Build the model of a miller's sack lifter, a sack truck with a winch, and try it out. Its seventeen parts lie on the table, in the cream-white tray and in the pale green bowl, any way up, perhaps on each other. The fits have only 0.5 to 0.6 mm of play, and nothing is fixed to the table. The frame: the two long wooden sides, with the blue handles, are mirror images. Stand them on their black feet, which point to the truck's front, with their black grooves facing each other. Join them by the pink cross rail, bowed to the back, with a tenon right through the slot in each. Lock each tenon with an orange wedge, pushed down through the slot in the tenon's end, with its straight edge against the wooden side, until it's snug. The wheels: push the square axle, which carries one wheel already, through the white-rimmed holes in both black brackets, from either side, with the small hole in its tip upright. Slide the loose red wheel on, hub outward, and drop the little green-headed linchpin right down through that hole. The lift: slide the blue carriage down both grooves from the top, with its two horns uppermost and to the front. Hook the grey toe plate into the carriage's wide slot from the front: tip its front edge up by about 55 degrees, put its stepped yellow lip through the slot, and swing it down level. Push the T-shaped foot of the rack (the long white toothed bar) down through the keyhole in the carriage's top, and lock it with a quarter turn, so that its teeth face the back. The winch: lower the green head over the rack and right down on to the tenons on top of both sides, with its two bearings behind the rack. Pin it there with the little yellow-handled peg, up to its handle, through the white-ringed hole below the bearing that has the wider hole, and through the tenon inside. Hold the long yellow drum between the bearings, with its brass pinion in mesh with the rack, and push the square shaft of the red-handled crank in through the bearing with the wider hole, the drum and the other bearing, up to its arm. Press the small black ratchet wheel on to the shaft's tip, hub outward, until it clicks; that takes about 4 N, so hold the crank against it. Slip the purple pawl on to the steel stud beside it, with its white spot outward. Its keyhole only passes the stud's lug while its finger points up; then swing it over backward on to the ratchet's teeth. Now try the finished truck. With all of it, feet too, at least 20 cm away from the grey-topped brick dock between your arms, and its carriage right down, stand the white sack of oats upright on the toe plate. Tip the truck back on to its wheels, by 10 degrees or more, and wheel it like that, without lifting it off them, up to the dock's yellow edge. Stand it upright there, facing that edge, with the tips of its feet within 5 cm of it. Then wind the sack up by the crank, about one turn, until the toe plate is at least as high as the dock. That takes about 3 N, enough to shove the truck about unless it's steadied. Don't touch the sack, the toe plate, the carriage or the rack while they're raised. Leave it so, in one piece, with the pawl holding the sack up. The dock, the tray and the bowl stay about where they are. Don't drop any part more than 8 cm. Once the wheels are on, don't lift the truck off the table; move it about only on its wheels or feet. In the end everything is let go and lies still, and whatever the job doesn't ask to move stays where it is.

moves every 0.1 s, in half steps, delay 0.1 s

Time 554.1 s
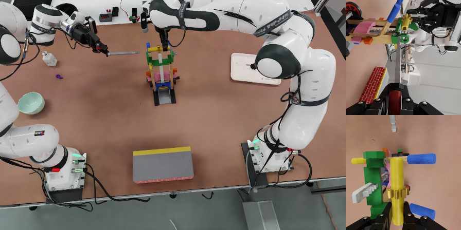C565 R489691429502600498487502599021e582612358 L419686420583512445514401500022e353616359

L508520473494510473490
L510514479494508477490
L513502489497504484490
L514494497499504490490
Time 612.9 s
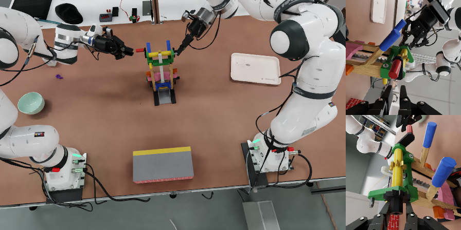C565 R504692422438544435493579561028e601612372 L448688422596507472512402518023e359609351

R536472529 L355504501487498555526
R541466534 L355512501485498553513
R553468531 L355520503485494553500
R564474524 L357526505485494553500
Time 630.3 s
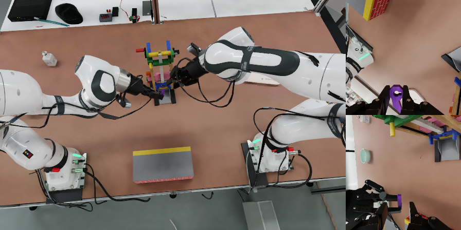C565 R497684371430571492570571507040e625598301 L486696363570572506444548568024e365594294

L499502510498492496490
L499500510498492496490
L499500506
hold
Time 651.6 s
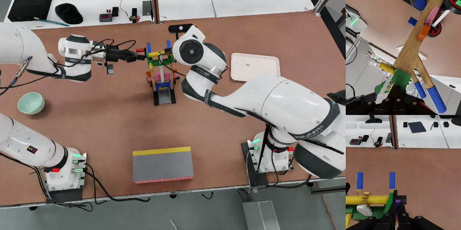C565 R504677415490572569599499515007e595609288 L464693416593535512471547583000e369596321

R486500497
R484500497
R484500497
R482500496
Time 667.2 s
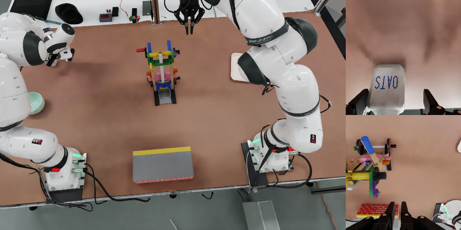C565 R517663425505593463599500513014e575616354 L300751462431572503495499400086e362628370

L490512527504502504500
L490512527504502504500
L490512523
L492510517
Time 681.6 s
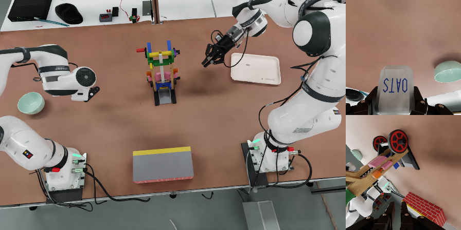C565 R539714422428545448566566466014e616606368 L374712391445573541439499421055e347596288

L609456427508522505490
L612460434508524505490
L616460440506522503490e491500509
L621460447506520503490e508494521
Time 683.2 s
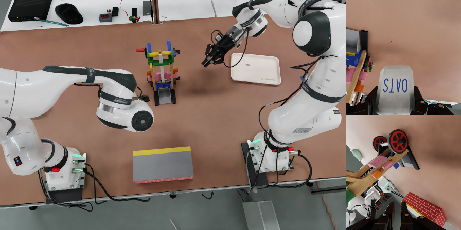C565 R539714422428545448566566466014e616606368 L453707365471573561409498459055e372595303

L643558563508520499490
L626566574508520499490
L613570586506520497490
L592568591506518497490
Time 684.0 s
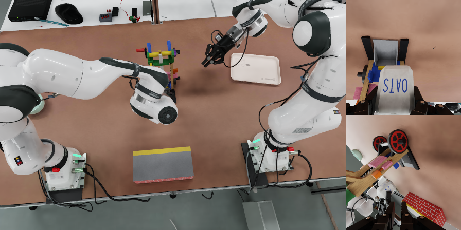C565 R539714422428545448566566466014e616606368 L480726384482573566403498477055e397605322

L536538566506514497490
L531536559506514497490
L527534555506512497490
L524534550504512498490
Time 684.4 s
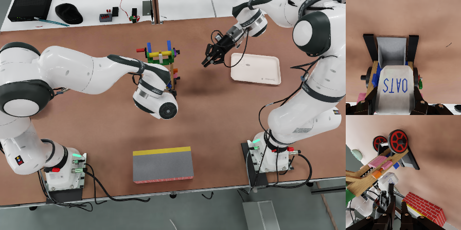C565 R539714422428545448566566466014e616606368 L483732392486573567402499482055e401608327

L524534550504512498490
L520540546504510496490
L518546542504508496490
L515536529504506496490
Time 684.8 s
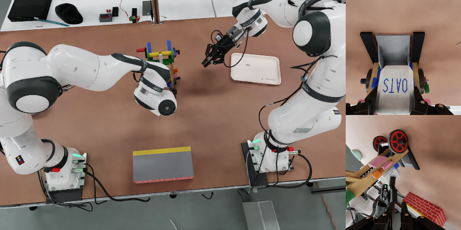C565 R539714422428545448566566466014e616606368 L484737398489573568401498485055e404611330

L516522520506504497490
L519508514507502495490
L519500510507502495490
L517496510507502495490
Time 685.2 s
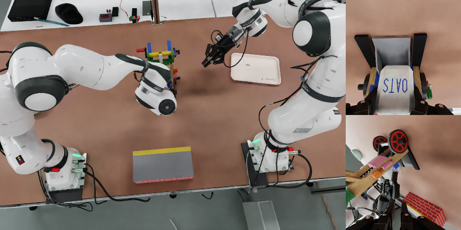C565 R539714422428545448566566466014e616606368 L484741400489573567401497486055e406614332

L515498507507502495490
L512500505506502497490
L508504503
L506504499
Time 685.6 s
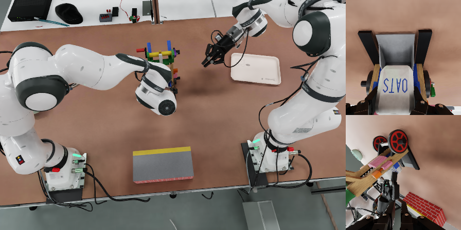C565 R539714422428545448566566466014e616606368 L485741401491571569401499487055e406614333

hold
hold
L498496502
L496496502
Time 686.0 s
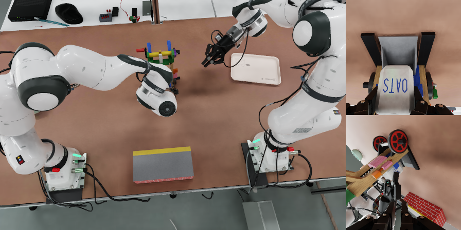C565 R539714422428545448566566466014e616606368 L486741401491571570401500487055e406614333

L494496501
L496498502
L496498500
hold
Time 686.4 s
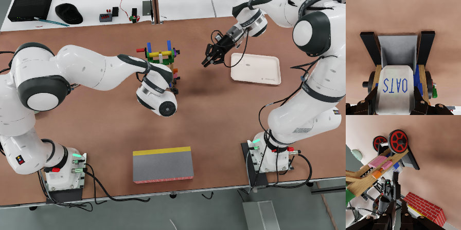C565 R539714422428545448566566466014e616606368 L486741401491571570401500487055e407615333

hold
L498508502
L498516504
L497526506
L497534506500500498490
L499538506
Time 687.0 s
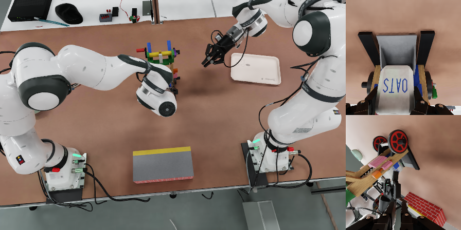C565 R539714422428545448566566466014e616606368 L486742402491570570401500487055e407615334

L501538506
L503530506
L505526507
L505524507
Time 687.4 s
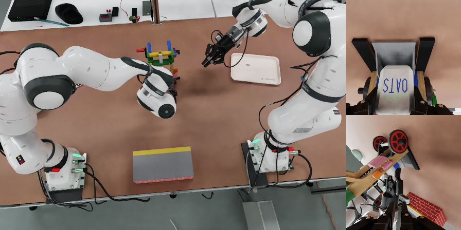C565 R539714422428545448566566466014e616606368 L485747402491570571401500487055e408617335

L505522507
L505522507
L506522505
L506522505
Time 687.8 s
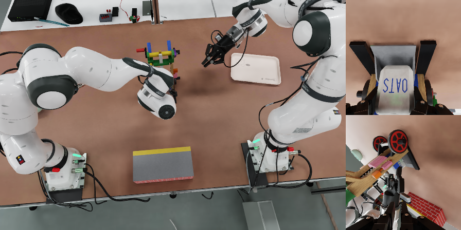C565 R539714422428545448566566466014e616606368 L485749402490570571401500487055e409618336

L506522505
L508518505
L508514505
L508510503
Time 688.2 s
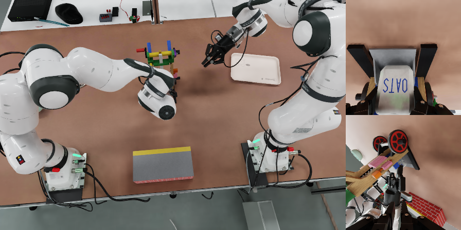C565 R539714422428545448566566466014e616606368 L485750403490570571401500487055e410619336

L506508503
L506508503
L504508502
L504506500
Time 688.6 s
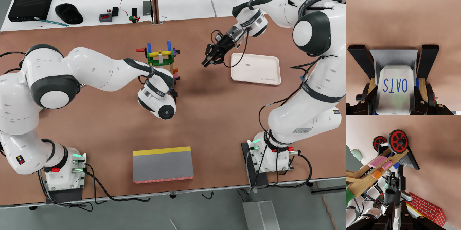C565 R539714422428545448566566466014e616606368 L485751403491571570401500487055e410619337

L504504498
L504504496
L502504496
L502504496
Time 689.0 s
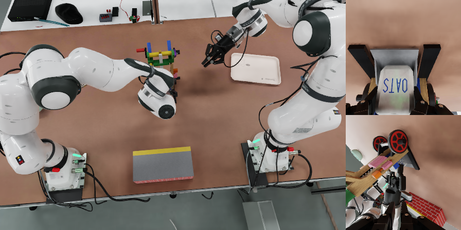C565 R539714422428545448566566466014e616606368 L485751403491570570401501487055e410620336

L500504498
L500504498
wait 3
R490482503509498493534 L500502498500500500514
R479464506517498485534 L500502498500500500507
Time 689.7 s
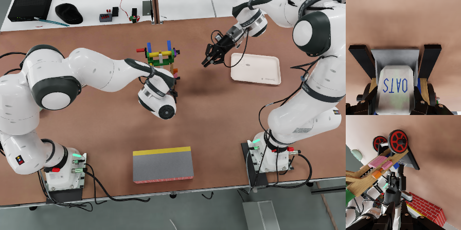C565 R539714422428546448567566466014e616606368 L486751403492570571401501487055e411620336

R465440509528498476534 L500502498500500500507
R455422508537498469522
R453414506541496464511 L498496502
R453414504544496462500 L498492504
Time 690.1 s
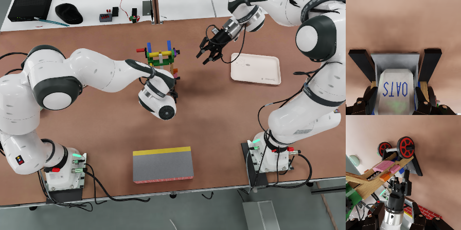C565 R533706424432558455572564475048e614602360 L486753403492571570401501487062e411620336

R453422504544496462500 L499480494
R453428508541498464500 L500470482
R451434514541498464500 L501458468
R448436519539498463500 L498446458
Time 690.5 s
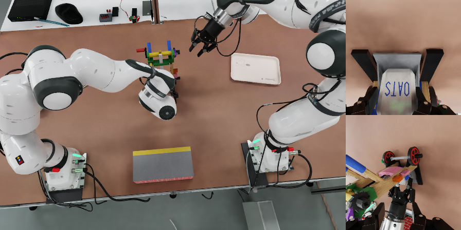C565 R524694425445578470583554490049e613597345 L487752402492571570401501488062e411620336

R442436525539498465500 L476430450
R435436530539498465500 L455420442
R429442534541498466500 L413410442500496504500
R424446537541498468500 L380400445497496506500
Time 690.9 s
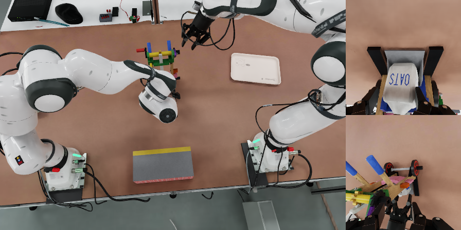C565 R515684426461591489592539502049e611596339 L489745397495570571401503490062e408616332

R418460543539498467500 L351398455497494506500
R413474548539500469500 L335400463497494506500
R417508557535500471500 L335414477495496506500
R424536561530500475500 L339428486493498505500
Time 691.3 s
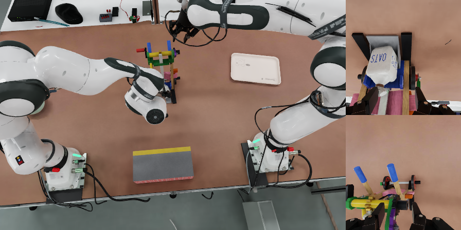C565 R505676428477597511597522510049e608596339 L475733393493568573401503488062e397605325

R438558561526500476500 L350442497494498503500
R451566558524500478500 L357452503494498503500
R465566553522502480500 L367460510494498503500
R474562548522502482500 L372462517494500503500
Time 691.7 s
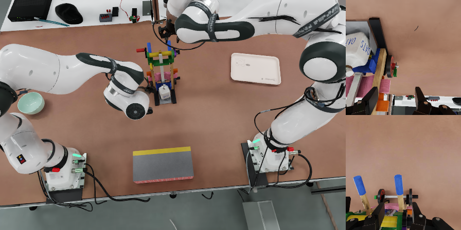C565 R497682432489596526599507514049e603599346 L457725395492569572401502487062e382598317

R482560549515502487500 L370470537
R486560549509504493500 L364476556
R492546547505504494500 L389496572
R496532544504504496500 L416516581
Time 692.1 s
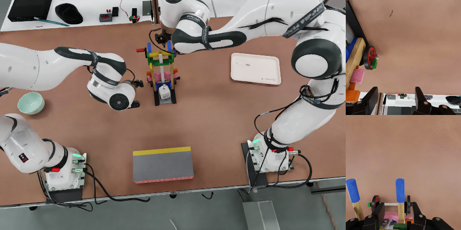C565 R495690434494595532599501515049e599601350 L441722402492570571401502487062e374595314

R495518538 L464528565
R495508532 L504536551
R495506530 L521532530
R495506530 L520524520
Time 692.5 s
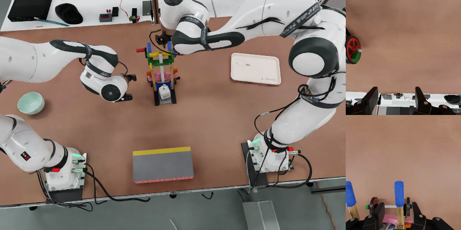C565 R495692436495594533599501515049e598602352 L434724411491570571401501487062e373596317

R496508526 L513516511
R494510518 L506504505
R497508510
R500504504
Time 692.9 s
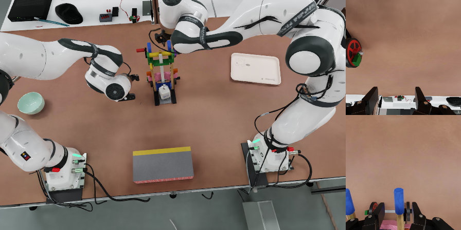C565 R494693439495594534599500513049e597603353 L436727413491571570401500487062e377597321

hold
R504494496
R507494495
R505496494
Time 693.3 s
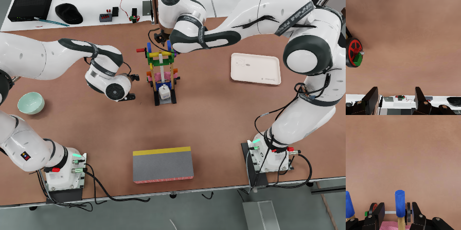C565 R493694440496594534599500513049e596604355 L437727413491571570401500488062e377597321

R506498497
R506498497 L496498500
R506498497 L496498500
R506498497
R506498497
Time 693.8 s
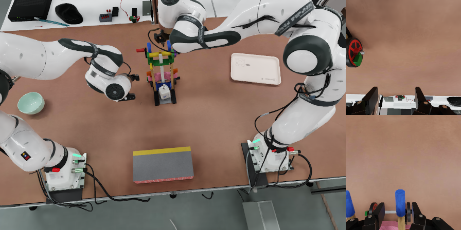C565 R493694439496594534599499513049e596604355 L437727413491571570401500488062e377597321

R506498497
R506498497
R506498497
R506498497
R506498499
R504500498
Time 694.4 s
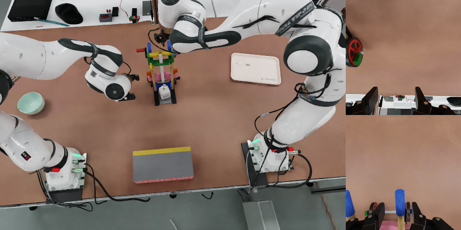C565 R494693439496594534599499513049e596604354 L437727414492571570401501488062e376597321

hold
hold
hold
hold
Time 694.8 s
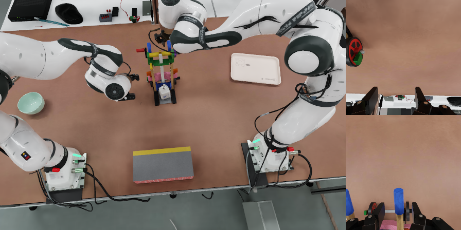C565 R494693439497594534599499513049e597603354 L437727413492571570401501488062e376597321

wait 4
R496510504
R495522508
R495530512
R493534515
R488534517
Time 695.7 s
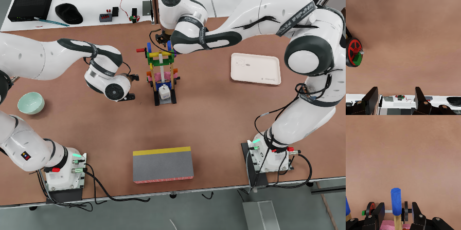C565 R496695439497594534599498513049e597603354 L436727413492571570401500488062e376597321

R484528517
R482528516
R482528516500500502500
R482530518
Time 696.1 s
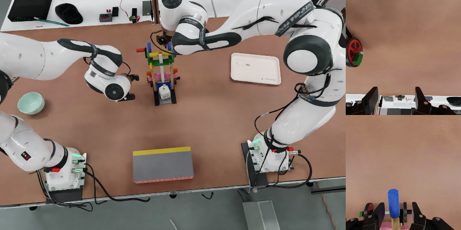C565 R496697440498594534599498512049e596604355 L436727413492571570401500488062e376597321

R480532518
R478528516
R479522514
R479516514
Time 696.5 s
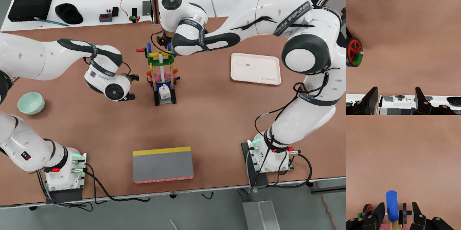C565 R496699440498594533599498512049e596604356 L436727413492571570401500488062e376597321

R479512512
R479512512
R481512512
R481512512
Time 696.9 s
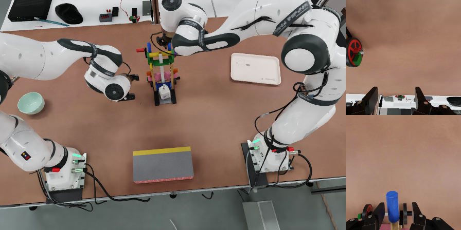C565 R496700441498594534599498512049e596605356 L436727413492571570401500488062e376597321

R485508511
R487504509
R491500505
R496498500
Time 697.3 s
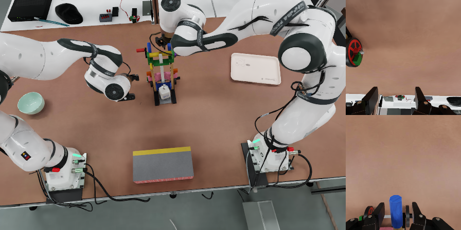C565 R494702442497594533599499512049e595606358 L436727413492571570401500488062e376597321

R500496496
R503496494
R504498496
R506498497
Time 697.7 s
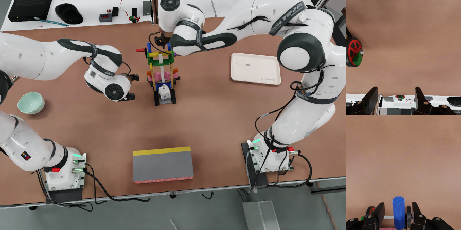C565 R493701442496594533599500513049e594606358 L436727413492571570401500488062e376597321

R506498499
R506498499
R506498499
R504498496
R504498496
R504498496
R506498497
R506498499
R506498499
R504498496
R504496496
R504496496500500500460
R502498498500500500460
R502500498500500500460
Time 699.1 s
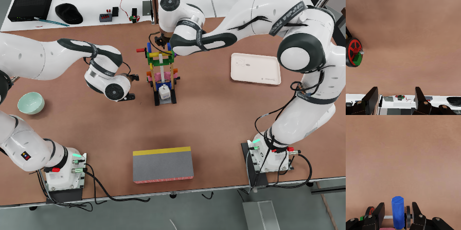C565 R494701442497594534599499512041e594606358 L436727413492571570401500488062e376597321

R502502496500500500466
R502502498500500500480
R502502498500500500480
R502502498500500500480
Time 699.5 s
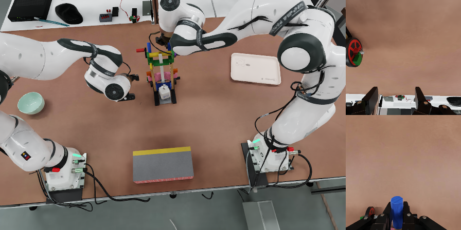C565 R494701442497594534599499512019e594606358 L436727413492571570401500488062e376597321

R502502498
R502502498
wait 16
R497514506494500499490
R499526516490500499490
R496534524484500499490
R495542530478500498490
R495546538472500496490
R492550541468500495490
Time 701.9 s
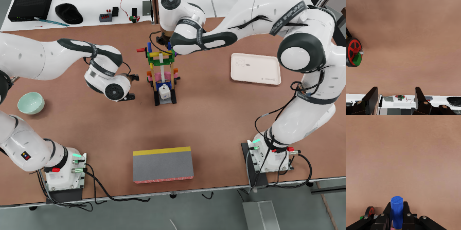C565 R494701443497595532599499512019e594607359 L436727413492571570401500488062e376597321

R492550543466500495490
R490550541466500495490
R490548541466500495490
R492548539466500495490
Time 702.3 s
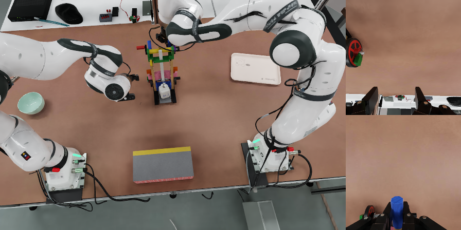C565 R494703447498597523599499512019e592611364 L436727413492571570401500488062e376597321

R492548541466500497490
R490548539468500497490
R491546535472500499490
R491546531476500500490
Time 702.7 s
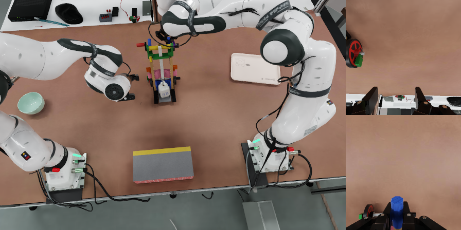C565 R494705452501599513599498512019e588616371 L436727413492571570401500488062e376597321

R491544529480500500490
R490544527484500501490
R490542527484500501490
R490542525486498503490
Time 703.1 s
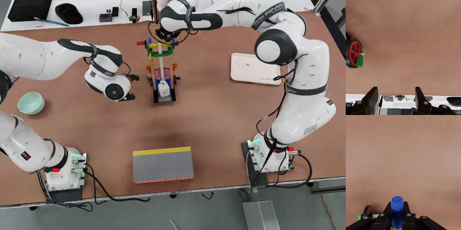C565 R493706455502600509599497512019e587621374 L436727413492571570401500488062e376597321

R490540521486498503490
R490538517488500503490
R491536513488500503490
R491534511488500503490
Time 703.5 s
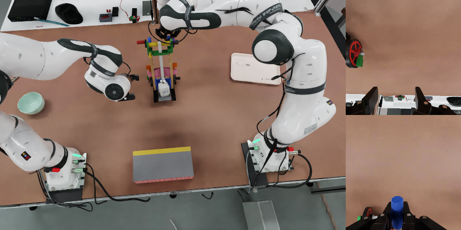C565 R493707456502600508599497512019e586622376 L436727413492571570401500488062e376597321

R491534509488500503490
R491534509488500503490
R491532509488500503490
R491532509488500503490
R495536490488502503490
R497538468488502505490
R501538446488502505490
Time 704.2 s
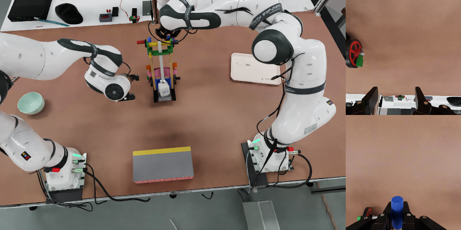C565 R493708456502600508599497512019e586622376 L436727413492571570401500488062e376597321

R504536428490504505490
R507528416492504503490
R510520413492506503490
R512512415493508505490
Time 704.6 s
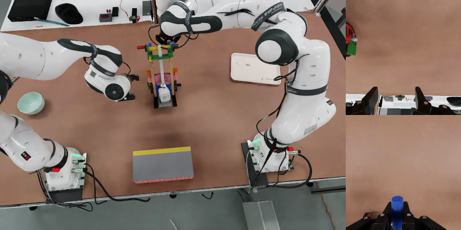C565 R494711448502600506599497513019e587619373 L436727413492571570401500488062e376597321

R511508419493508505490
R511504423495508506490
R511502425495508506490
R509502424495506506490
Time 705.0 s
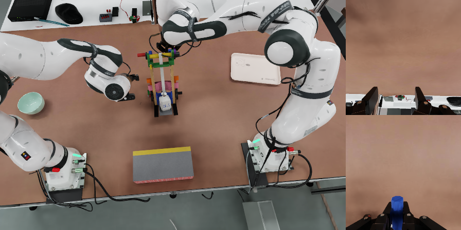C565 R495712436502600505599497512019e590613367 L436727413492571570401500488062e376597321

R507502424495506506490
R507502424495506506490
R505500426495506506490
R505500426495506506490
